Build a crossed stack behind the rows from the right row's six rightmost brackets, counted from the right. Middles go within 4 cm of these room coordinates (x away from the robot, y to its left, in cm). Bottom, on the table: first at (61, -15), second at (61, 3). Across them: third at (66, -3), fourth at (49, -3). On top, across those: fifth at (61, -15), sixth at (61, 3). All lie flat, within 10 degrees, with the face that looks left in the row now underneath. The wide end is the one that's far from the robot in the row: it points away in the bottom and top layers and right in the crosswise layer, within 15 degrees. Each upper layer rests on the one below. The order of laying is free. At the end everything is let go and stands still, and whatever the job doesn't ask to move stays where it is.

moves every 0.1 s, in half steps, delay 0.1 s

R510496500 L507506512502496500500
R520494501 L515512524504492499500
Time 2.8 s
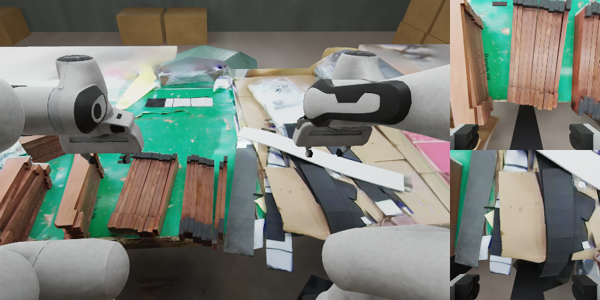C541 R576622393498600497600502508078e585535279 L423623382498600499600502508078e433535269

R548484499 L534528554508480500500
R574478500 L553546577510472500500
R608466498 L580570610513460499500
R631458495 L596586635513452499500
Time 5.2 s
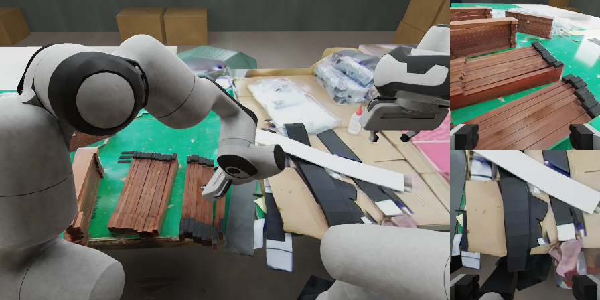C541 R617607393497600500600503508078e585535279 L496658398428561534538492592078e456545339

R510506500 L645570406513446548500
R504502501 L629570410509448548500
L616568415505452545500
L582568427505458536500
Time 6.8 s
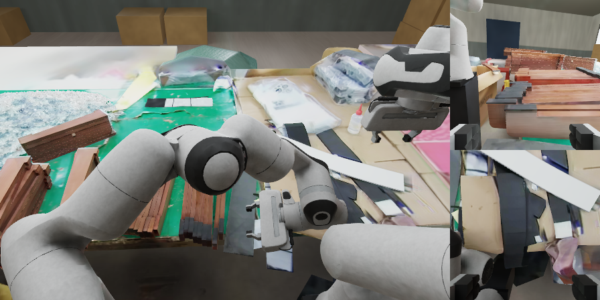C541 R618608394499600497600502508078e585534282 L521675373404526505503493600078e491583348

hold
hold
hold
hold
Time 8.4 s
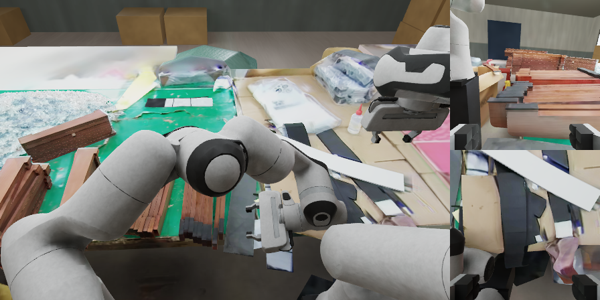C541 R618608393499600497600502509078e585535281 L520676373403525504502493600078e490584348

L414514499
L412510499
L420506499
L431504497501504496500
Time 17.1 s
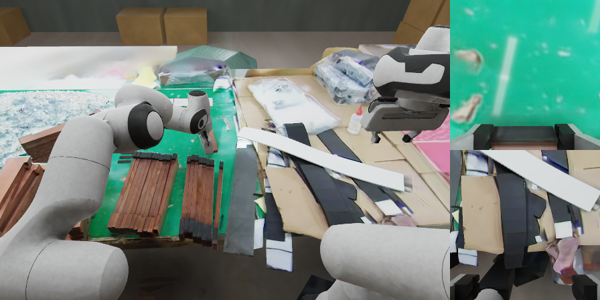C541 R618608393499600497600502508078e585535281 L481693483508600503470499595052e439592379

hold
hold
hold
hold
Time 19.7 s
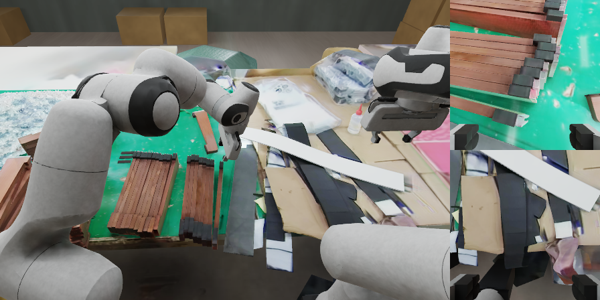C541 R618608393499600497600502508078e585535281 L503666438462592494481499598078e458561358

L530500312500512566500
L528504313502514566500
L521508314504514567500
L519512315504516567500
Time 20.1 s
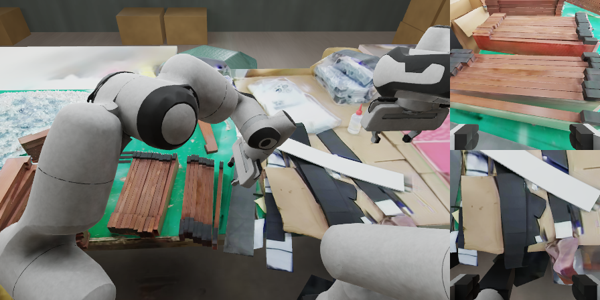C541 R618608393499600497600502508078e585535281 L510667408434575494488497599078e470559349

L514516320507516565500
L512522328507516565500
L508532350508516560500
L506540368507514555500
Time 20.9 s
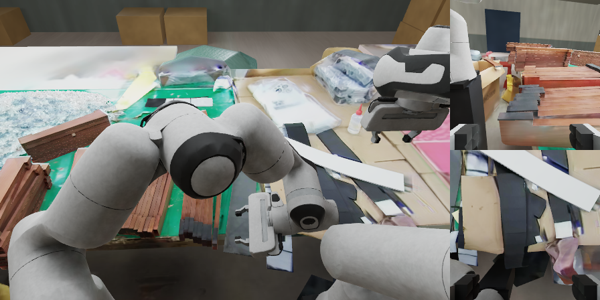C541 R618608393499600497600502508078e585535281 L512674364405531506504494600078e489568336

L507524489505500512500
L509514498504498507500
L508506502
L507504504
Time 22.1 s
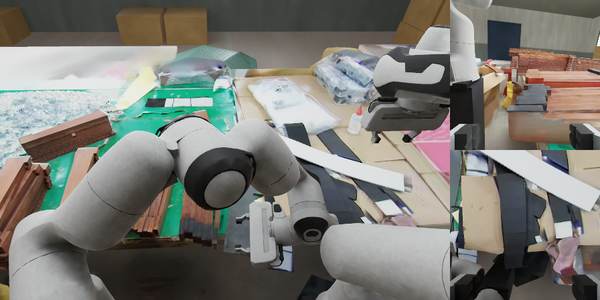C541 R618608393499600497600502508078e585535281 L513677363403525505503492600078e493574337

L502496500
L500496502
L497498503
L497498503
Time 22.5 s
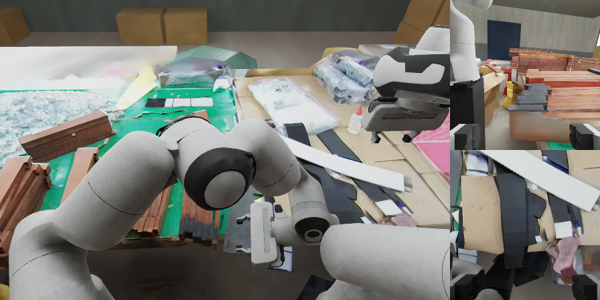C541 R618608393499600497600502508078e585535281 L514677362403525505504492600078e493574337

L497498503
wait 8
L484500500
L467502500
L446506503
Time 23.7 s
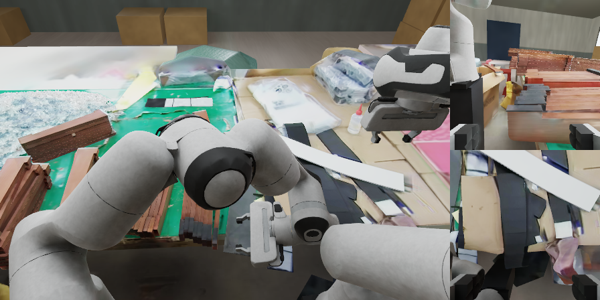C541 R618608393499600497600502508078e585535281 L512677363403524506504492600078e493573337

L429510503
L427512505
L429510505
L442512502
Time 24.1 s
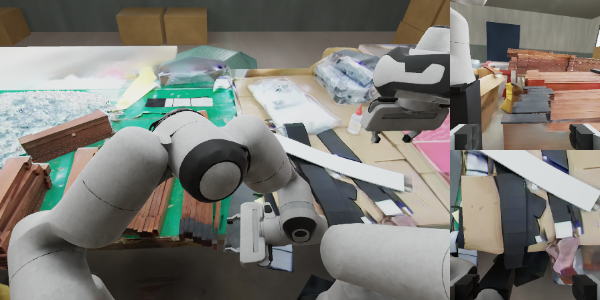C541 R618608393499600497600502508078e585535281 L503679363403524505504493600078e490571339

L454516503
L468516503
L479514503
L487510503
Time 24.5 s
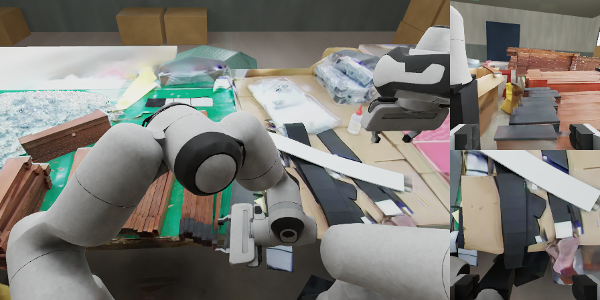C541 R618608393499600497600502508078e585535281 L498681363403524505504494600078e488569340

L493506504
L495504505
L497502505
L497500505
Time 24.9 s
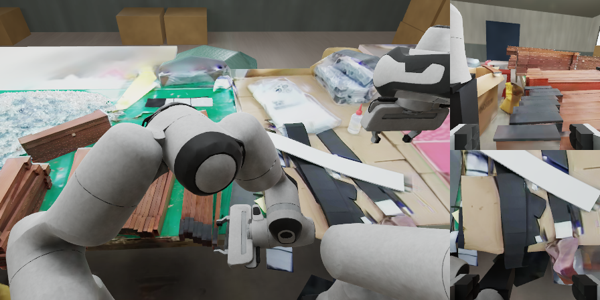C541 R618608393499600497600502508078e585535281 L497682364403525505504493600078e488569340

hold
hold
L501500496
L503500495
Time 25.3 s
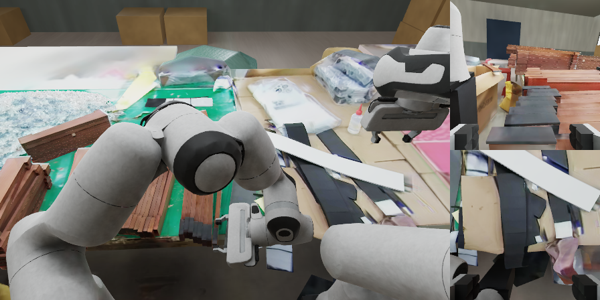C541 R618608393499600497600502508078e585535281 L496682364403526506504492600078e488568339

L501502496
hold
hold
hold
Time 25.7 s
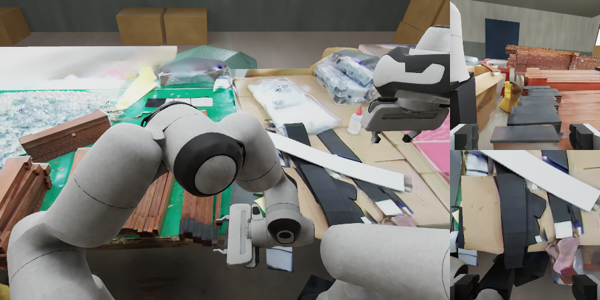C541 R618608393499600497600502508078e585535281 L497682364403525507505492600078e488568339

hold
hold
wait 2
L500502498498498500463
L500502498498498500463
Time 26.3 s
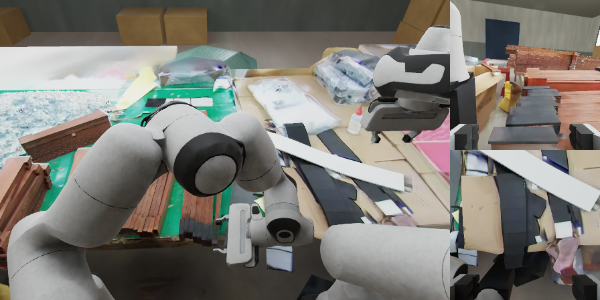C541 R618608393499600497600502508078e585535281 L496682364403525506505492600063e488568339

L500500498498498500479
L500500498498498500490
L500500498498498500490
L500500498498498500490
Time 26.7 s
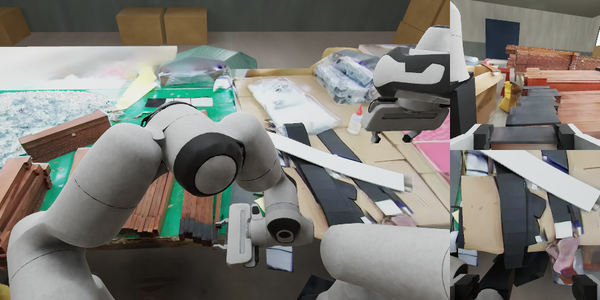C541 R618608393499600497600502508078e585535281 L497682364403525506504492600052e487567338

L508488500
L514474501
L520438511499498489490
L526402521498496481490
L526374554497496462490
L520358579497496446490
L501386612498494434490
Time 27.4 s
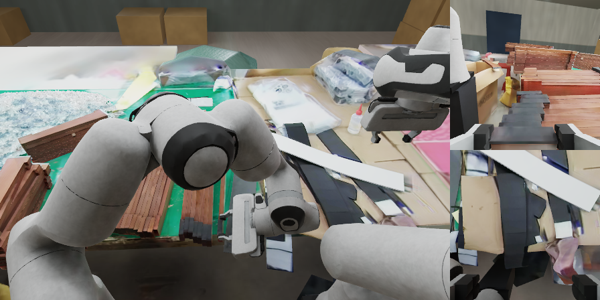C541 R618608393499600497600502508078e585535281 L502671371408539505502492600052e481559337

L482420630497494427490
L470458639497494427490
L465484644497494429490
L462498647499496430490
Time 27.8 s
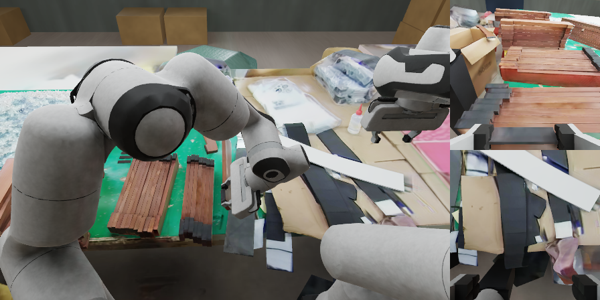C541 R618608393499600497600502508078e585535281 L500661393430571502495492600052e465547337

L465502652499496430490
L455500658500498432490
L445498666500498432490
L428496668503500439490
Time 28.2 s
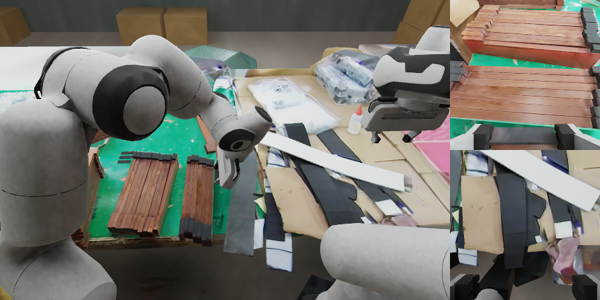C541 R618608393499600497600502508078e585535281 L493663418461592500489495599052e454545341

L417498669504500443490
L405502666504500451490
L400512665502502459490
L389520658502502467490
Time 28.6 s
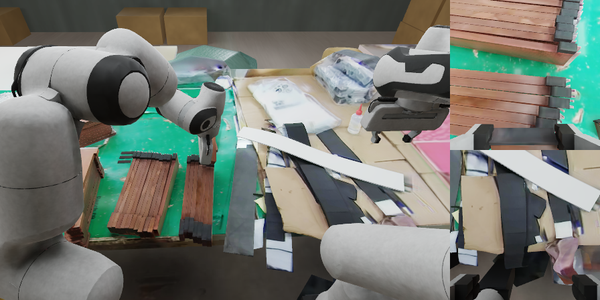C541 R618608393499600497600502508078e585535281 L476662441487599502485497599052e444547348

L384526653500504473490
L381526650500504475490
L379526649501506478490
L379524649501506478490
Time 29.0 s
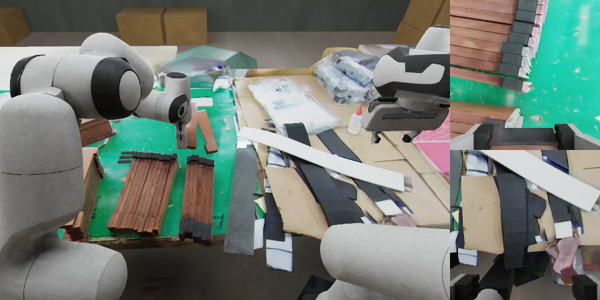C541 R618608393499600497600502508078e585535281 L454664461500600503483497599052e435554358

L377522649499506477490
L387540641499506479490
L395558635499506479490
L434592601500506484490
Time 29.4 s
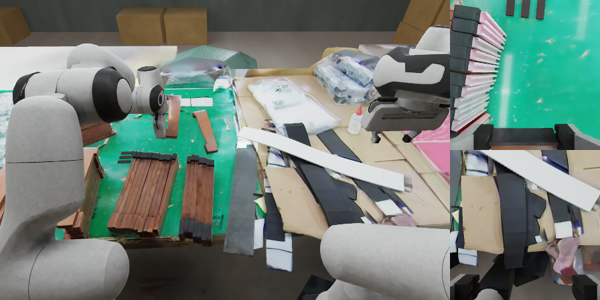C541 R618608393499600497600502508078e585535281 L432668479508600503483498598052e426567368

L470620573499506487490
L502622544500506492490
L520610526499508494490
L523576522503508495490
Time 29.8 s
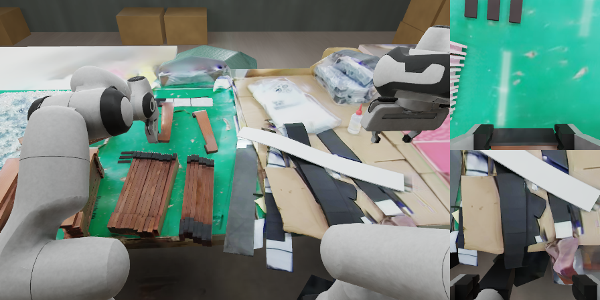C541 R618608393499600497600502508078e585535281 L426685485512599501482501598052e422581376

L519548521503508495490
L516526520505506497490
L514516520505506497490
L515512516503506497490
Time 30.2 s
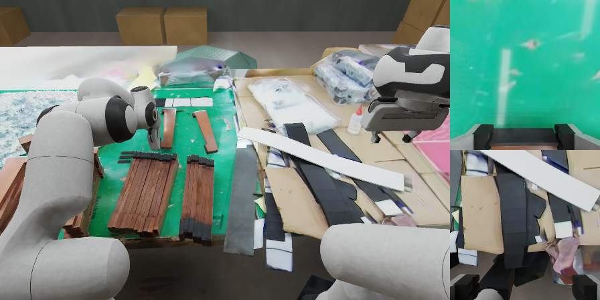C541 R618608393499600497600502508078e585535281 L426692486512599502482500598052e422587378

L513510514503508497490
L514508512502508499490
L514508512502508499490
L514508512500506498490
L514508512500506498490
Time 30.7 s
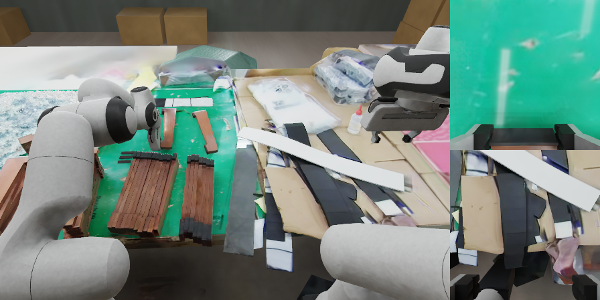C541 R618608393499600497600502508078e585535281 L427692486513599503483500599052e422588378

L514506512500506498490
L510504509
L505502503
hold
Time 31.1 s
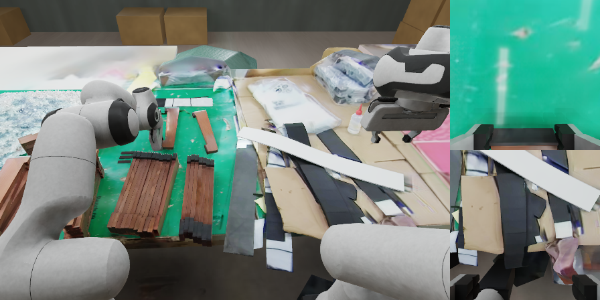C541 R618608393499600497600502508078e585535281 L429693488514599503485499599052e423590379

L497498497
L495498495
L495500495
L497500495
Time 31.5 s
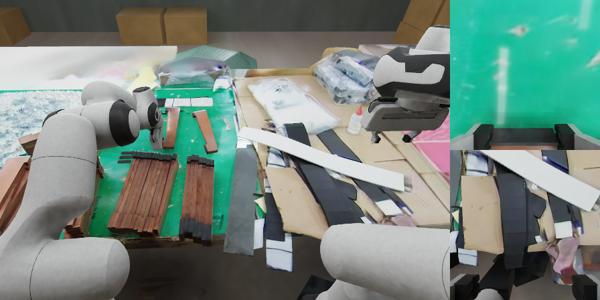C541 R618608393499600497600502508078e585535281 L429693488514599503486499599052e423590379

L497500495
L497500495
L497500495
L497500495
L497500495
L499500496
L499500496
L499500496
L499500496
L499500496
L499500496
L499500496500500500514
L499500496500500500514
L501500496500500500512
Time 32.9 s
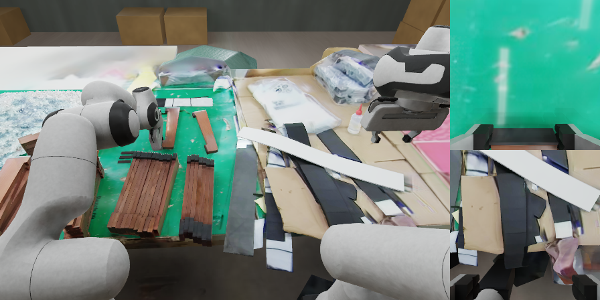C541 R618608393499600497600502508078e585535281 L428694487513599502486500599066e423590379

L504496501
L503492503
L503492505
L503494505
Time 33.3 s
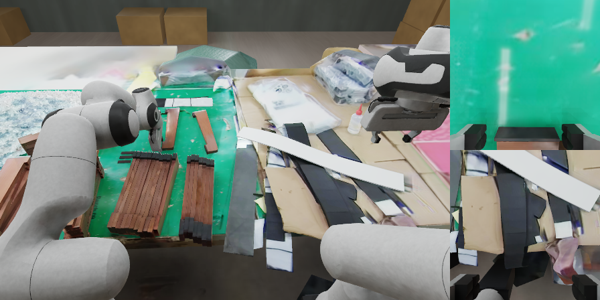C541 R618608393499600497600502508078e585535281 L428693487513599502486500599065e423590379

L503498503
L503488503502502500500
L504476501502506500500
L503448503501516504513
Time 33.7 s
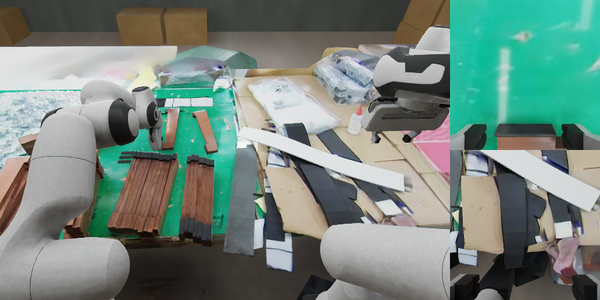C541 R618608393499600497600502508078e585535281 L428692487513599502486500599065e423588378

L503426503500526508513
L508436508500550516508
L509454513500568525500
L509484521502588533500
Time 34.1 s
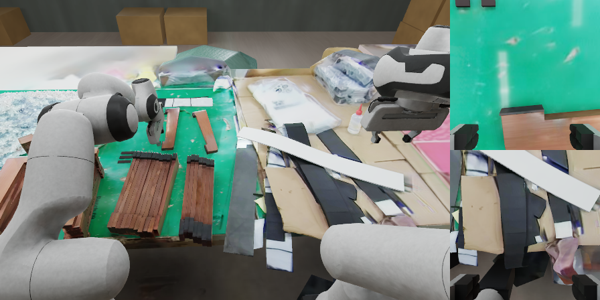C541 R618608393499600497600502508078e585535281 L429682488510599502504498600078e424585377

L511504531507598539500
L510514542511604538500
L508520549517606539500
L505522555524608535500
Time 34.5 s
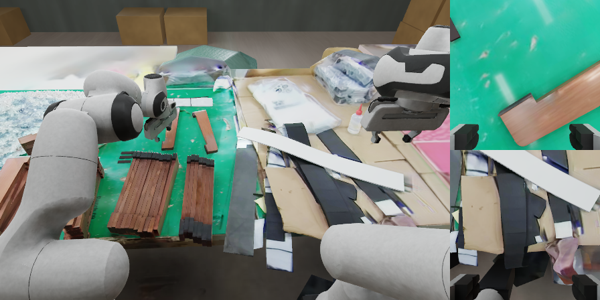C541 R618608393499600497600502508078e585535281 L433680491496600505552498585078e427584377

L505522555527608533500
L504522550528606530500
L506520543529602526500
L509522537526590519500
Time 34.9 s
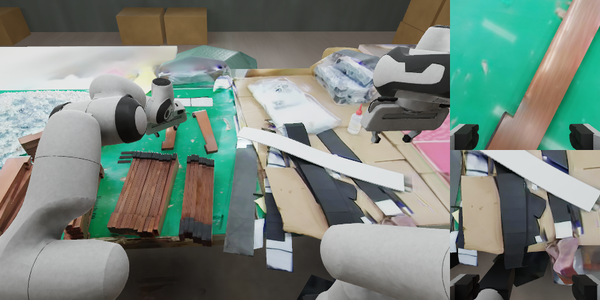C541 R618608393499600497600502508078e585535281 L434682498490597523589498546078e428586378

L508526533525582514500
L504546524518558509500
L500564518513536505500
L499564514507520504500
